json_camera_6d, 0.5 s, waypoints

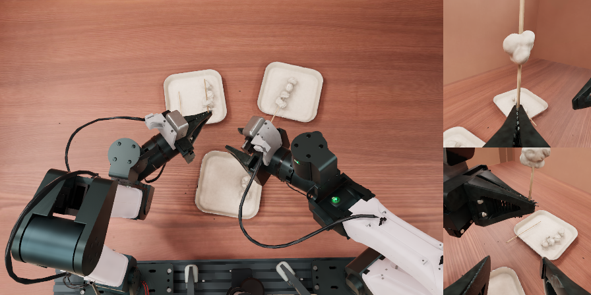R 32 -13 754, -77 -40 51, 57 -79 24, 44. L -31 -64 770, 80 -59 12, 60 75 -28, 1. Camera 894, -2 -31 -95
{"right": {"position": [0.032, -0.013, 0.754], "rotation": [-0.301, -0.474, -0.828, 0.569, -0.785, 0.243], "gripper": 0.044}, "left": {"position": [-0.031, -0.064, 0.770], "rotation": [-0.074, -0.294, -0.953, 0.596, 0.753, -0.279], "gripper": 0.001}}

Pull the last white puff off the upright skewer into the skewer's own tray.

{"right": {"position": [0.001, -0.067, 0.711], "rotation": [-0.179, -0.411, -0.894, 0.552, -0.794, 0.254], "gripper": 0.044}, "left": {"position": [-0.031, -0.064, 0.770], "rotation": [-0.074, -0.297, -0.952, 0.596, 0.752, -0.281], "gripper": 0.000}}
